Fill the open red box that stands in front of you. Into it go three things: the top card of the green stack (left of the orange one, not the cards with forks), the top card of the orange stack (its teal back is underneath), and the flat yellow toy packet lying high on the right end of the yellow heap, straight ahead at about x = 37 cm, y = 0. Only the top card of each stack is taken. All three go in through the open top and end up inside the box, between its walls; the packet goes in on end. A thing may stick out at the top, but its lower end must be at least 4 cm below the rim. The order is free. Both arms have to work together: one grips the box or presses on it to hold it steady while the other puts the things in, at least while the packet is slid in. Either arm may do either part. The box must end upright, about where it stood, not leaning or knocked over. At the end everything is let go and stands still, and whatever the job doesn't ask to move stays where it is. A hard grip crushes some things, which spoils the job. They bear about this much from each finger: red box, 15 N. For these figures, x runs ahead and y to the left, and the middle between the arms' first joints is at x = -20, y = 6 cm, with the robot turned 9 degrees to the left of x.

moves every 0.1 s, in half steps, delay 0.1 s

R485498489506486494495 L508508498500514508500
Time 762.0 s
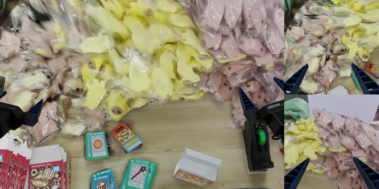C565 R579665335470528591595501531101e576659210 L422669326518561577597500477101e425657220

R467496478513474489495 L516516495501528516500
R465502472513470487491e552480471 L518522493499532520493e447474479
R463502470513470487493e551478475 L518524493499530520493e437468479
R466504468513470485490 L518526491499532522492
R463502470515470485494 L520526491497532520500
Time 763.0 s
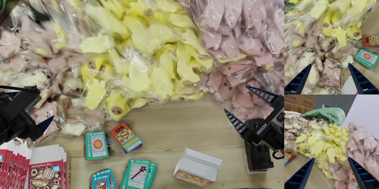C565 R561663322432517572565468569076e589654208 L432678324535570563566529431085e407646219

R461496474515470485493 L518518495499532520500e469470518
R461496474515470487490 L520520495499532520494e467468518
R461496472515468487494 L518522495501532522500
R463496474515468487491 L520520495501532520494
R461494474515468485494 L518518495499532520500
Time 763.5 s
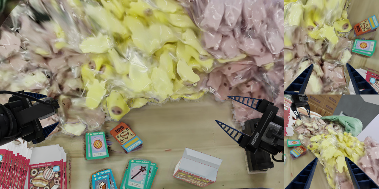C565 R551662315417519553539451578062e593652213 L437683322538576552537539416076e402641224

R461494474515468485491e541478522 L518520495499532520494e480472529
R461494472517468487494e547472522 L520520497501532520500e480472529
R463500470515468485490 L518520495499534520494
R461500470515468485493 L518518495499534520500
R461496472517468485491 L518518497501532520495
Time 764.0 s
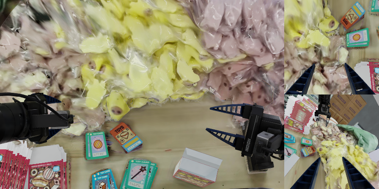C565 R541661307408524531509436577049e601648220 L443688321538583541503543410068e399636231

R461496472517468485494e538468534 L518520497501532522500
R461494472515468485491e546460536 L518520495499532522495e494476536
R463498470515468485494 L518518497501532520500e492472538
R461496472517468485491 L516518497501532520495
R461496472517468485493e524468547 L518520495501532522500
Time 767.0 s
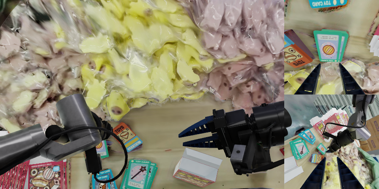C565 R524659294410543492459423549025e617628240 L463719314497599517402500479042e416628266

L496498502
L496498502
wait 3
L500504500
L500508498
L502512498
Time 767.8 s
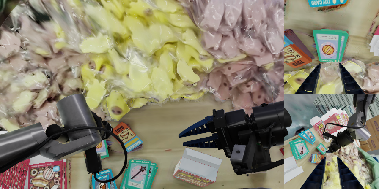C565 R524659294410543492459424550025e617627240 L462719315496598517402500479042e416627267

L502512496
L502512496
L502512496500502500500
L502514496
L502514496e504498504
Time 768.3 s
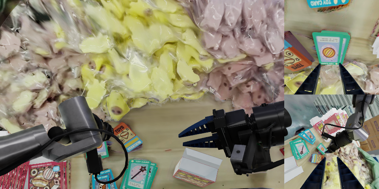C565 R525659294410543492459424549025e617627240 L463722314497598517402500480042e417628266

L502512496e504496506
L502508498
L502508500
L502508500
L500508500
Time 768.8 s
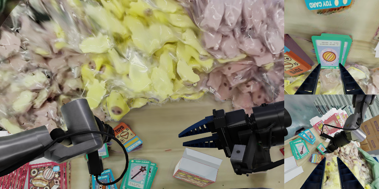C565 R525659294410544492459424549025e617627240 L463724314497598517402500480042e418628267

L500508498
L500508498
L500508498
L500500500
hold
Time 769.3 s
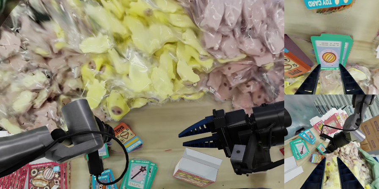C565 R525659294410543492459424549025e617627240 L463725314497598517402500480042e418628267

hold
L500498498
L500496498
L500496498
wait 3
L500496500500502500500
L500494500500506500500
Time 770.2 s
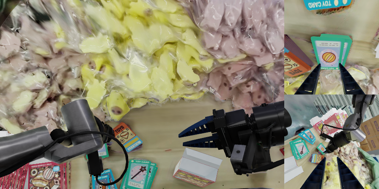C565 R525659294410543492459424549025e617627240 L463724314497598517402500480042e418628267

L500496500500504500523
L502498500500502500523
L502500498500500500513
hold
hold
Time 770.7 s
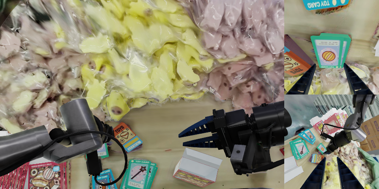C565 R524659294410543492459424549025e617627240 L463724314497598517402500482065e417627267

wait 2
L500506500
L500510500
L498512500
L498508500
L500504500500496500500
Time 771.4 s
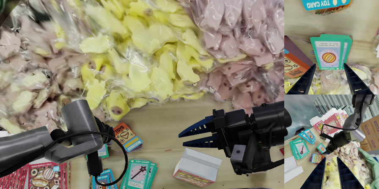C565 R524659294410543492459424549025e617627240 L463725314497598517402500482065e418628267

hold
hold
hold
hold
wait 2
L498500500500498500482
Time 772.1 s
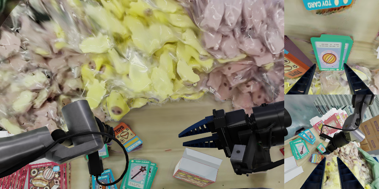C565 R524659294410543492459424549025e617627240 L463725314497598517402500481065e418628267

L500500500500498500482
L500500500500498500489
L500500500500500500494
L500500500500500500494
L500500500500500500494
L502478498500500500504
L502454498
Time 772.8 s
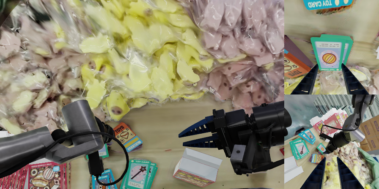C565 R524659294410543492459424549025e617627240 L463725314496598517402500480053e418628267

L526432493488492493500
L549424486479482489500
L565420487475480485500
L567422483473480485500
L565422483473478485500e528452537
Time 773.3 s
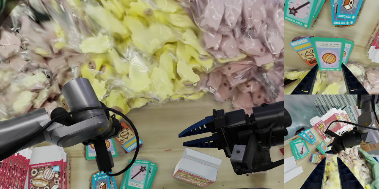C565 R524659294410543492459424549025e617627240 L472709309503600500405503468053e420622272

L567422481473478485500e528448537
L561422485475480487500
L563422483473480487500
L565422481473480487500
L565422481473480485500e529462522
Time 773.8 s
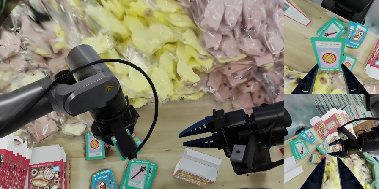C565 R524659294410543492459424549025e617627240 L489690303518595476414503449053e427613279

L567424479473478485500e525458519
L561424483473478489500
L537456490484490493500
L514484499
hold
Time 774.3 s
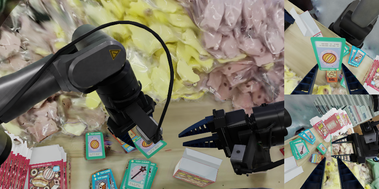C565 R524659294410543492459424549025e617627240 L502674299532587462423500436053e433608282

hold
R476510497500500502495
R450520493498500502495
R436524489498498502493
R436522489500498502495 Le496470504
R460512492500498502481 Le496470504
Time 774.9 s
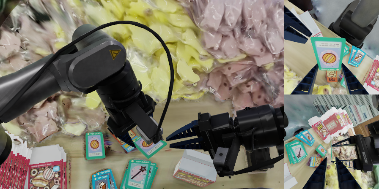C565 R516663293410543492459424550018e614631242 L502674298532586461423500436053e433607283

R484502495500498502483 L494500506
R498498500500500500495 L500500500
L500502498
hold
hold
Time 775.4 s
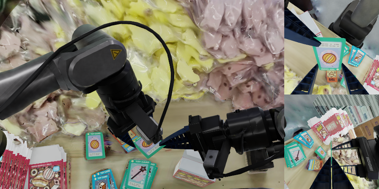C565 R512665293410543491459424550001e612632243 L502674298532587462423500436053e432604283

L500500500500500500514
L500500500500500500510
L500500502500500500506
hold
hold
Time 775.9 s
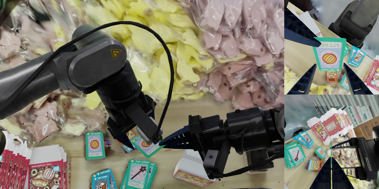C565 R512664293410543491459424550001e612632243 L502674298532587461423500436063e432604283

hold
L485504517
L472506533
R510502497490510499499 L468518538506496504500
R518502491480522497499 L472530535510496509500e504480504
R525504485476526495499 L472550531519498517494e504476504
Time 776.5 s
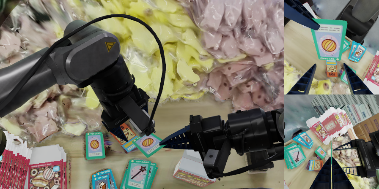C565 R513664292410542494462426556001e613632241 L497677304531588464423500436063e433604283

R525506483476524495500 L470562531527496525494
R515506489486514495499 L485540511515500515500
R515504489486514495499 L487540511515500515495
R519502489478522495499e518482469 L483556523523498521495
R516504491486514495500e511490477 L489540509515500515500
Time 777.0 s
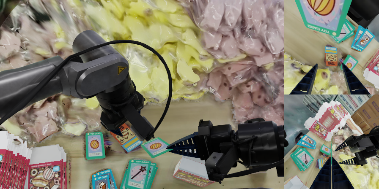C565 R517664290411545503472439574001e619626234 L492689311516597481426500433055e434601284

R514502491486514497500 L487540511517500515495e518494505
R521504489480522495499 L483554521525498521500e526500505
R525506485476526493500 L477568519527500525493
R525504483476524495500 L481568517525500525495
R515504489486514497500 L490542507515500515500
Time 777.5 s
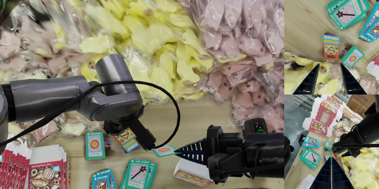C565 R522665287414550512486455588001e623620228 L487703316498600502427500431046e440603285

R512502495490510497500 L492544504510500509495
R514498499488514497500 L484560507509500511495
R516498497486516495500 L480576503509500512500
R510502495492510496499 L488550503506500506500
R518504491488514495499 L494520500e498526494
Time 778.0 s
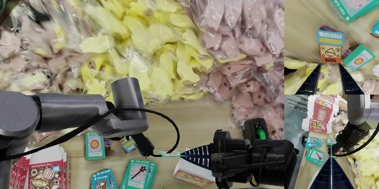C565 R525665286417553516496466594001e626613225 L484716318489599512427500431041e446609285

R531504488478522495499 L498504502e494518496
R543506484474524495499
R549506484476524495499
R547508486478524493499
R541508488480520493499
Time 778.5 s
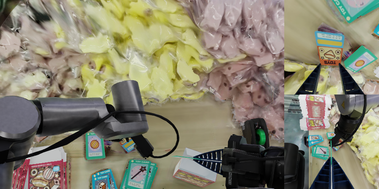C565 R534665284423559522515483597001e629602221 L484718318489599512427500431040e446612284

R533506490484514495499e501478480
R518504493490508497499e499496484
R514502495492508498499
R516502495492508498499
R516504495492506498499
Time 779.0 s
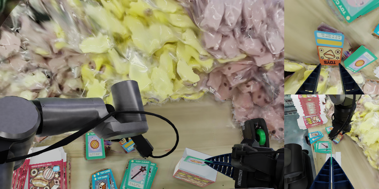C565 R540666283427564524526494596001e629596218 L484718318488599512427500431040e446612284

R512504495492506500499
R512502497494506498499
R512502497494506498499
R510502495494504498499
R510504495494504498499
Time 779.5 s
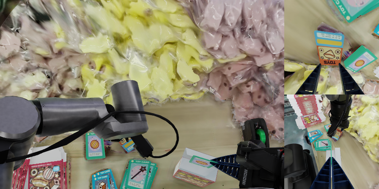C565 R543666282429566525532498595001e629594216 L484718318488599512427500431040e446613284

R506502496
R504502496
R502502496
hold
hold
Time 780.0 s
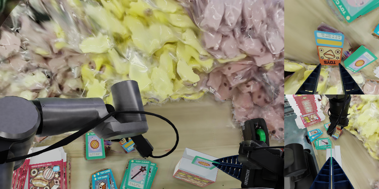C565 R544666282430567524533500594001e629593215 L484718318488599512427500431040e446613284

hold
L500504500
L498508500
L500512498
L500512496
L500512496
L500510498
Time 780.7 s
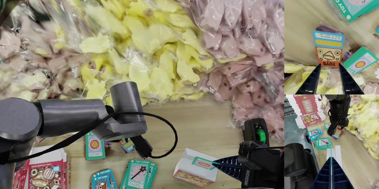C565 R544666282430567524533500594001e629593215 L483720318488599512428500431040e446614283

L502510498
L502508498
L502508498
L502508498
L504508498
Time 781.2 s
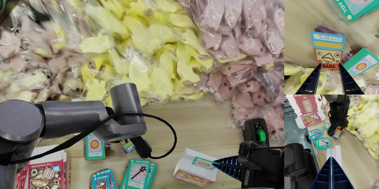C565 R544666282430567524533500594001e629593215 L483722318488599512428500431040e446615283

L502508498
L502508498
L500500500
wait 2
L500498498
L500496498
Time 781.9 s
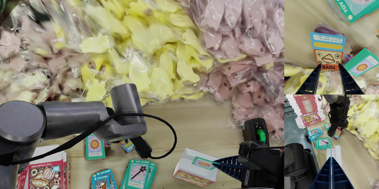C565 R544666282430567524533500594001e629593215 L483722319488599512427500431040e447615283

L502496498
hold
R498526498 L504496498500504502500
R498552494504498500499 L506494496500506502500
R498568494506498498499 L506496496500506500528
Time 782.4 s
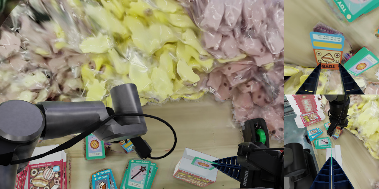C565 R544670281430567525532499595001e629594216 L483722318488598512427500432040e447615283

R498568498508500498499 L504498498500504500528
R498550500506500498499 L500498502500500500517
R498540500504502500499 L502502502
R500536502506502498499 L502506500
R500534500 L504508498
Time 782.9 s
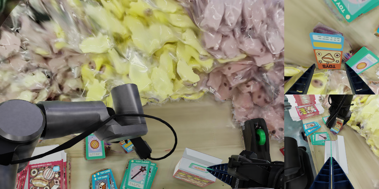C565 R545684281432567528532493594001e628603216 L483722318488598513426499433068e447615283

R498526500504500500499e491534484 L502508498
R498516502e493526486 L502504498
R498514500 L502502498500498500500e496510496
R500514500 Le496510496
R500514498 L502502496
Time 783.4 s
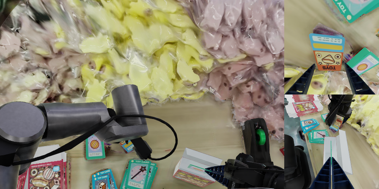C565 R545689281432567530532490594001e627609214 L483723318487598513426499433068e447616283

R500512500 L502500498
R498510500 L502498500500498500500
R498510500
R498510498
R500510498
